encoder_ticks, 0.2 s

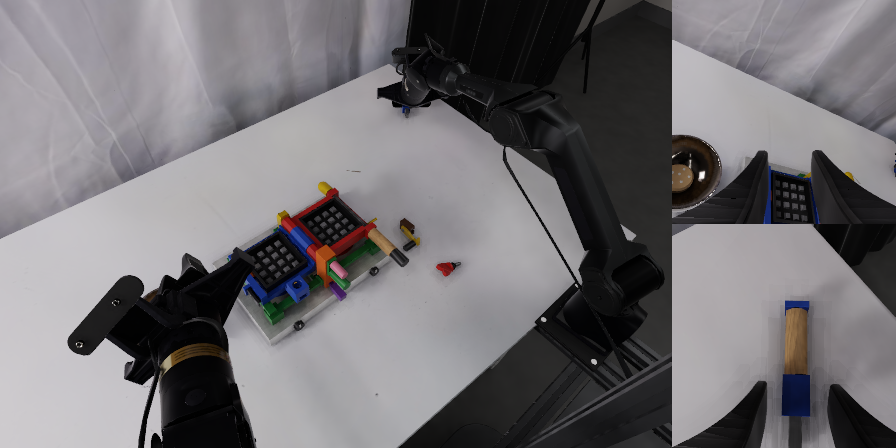R joints -16 148 -125 -24 42 42, 605 -452 30, 48 -35 -80, -60 -80 0, 38. L joints -19 49 -35 4 10 -39, 295 215 289, 91 -23 -36, -2 -86 51, 26. Camera 0 227 697, 49 -37 -79, -60 -80 0
1869,3731,629,1780,2525,2524,38,1833,2604,1651,2095,2167,1604,26

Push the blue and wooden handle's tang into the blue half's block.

1869,3740,626,1787,2526,2519,39,1833,2604,1651,2095,2167,1604,25
